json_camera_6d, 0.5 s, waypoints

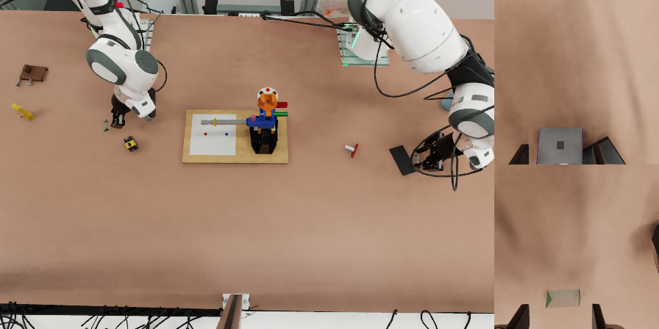R -491 -171 986, -61 32 72, 12 94 -32, 55. L 625 -22 973, -17 28 94, -25 91 -32, 56. Camera 936, 0 -32 -95
{"right": {"position": [-0.491, -0.171, 0.986], "rotation": [0.782, 0.108, 0.613, 0.122, 0.940, -0.320], "gripper": 0.055}, "left": {"position": [0.625, -0.022, 0.973], "rotation": [0.952, 0.294, 0.086, -0.253, 0.914, -0.317], "gripper": 0.056}}

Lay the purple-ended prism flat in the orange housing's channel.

{"right": {"position": [-0.502, -0.171, 0.982], "rotation": [0.772, 0.123, 0.623, 0.125, 0.932, -0.339], "gripper": 0.056}, "left": {"position": [0.625, -0.022, 0.974], "rotation": [0.951, 0.298, 0.087, -0.257, 0.912, -0.319], "gripper": 0.056}}
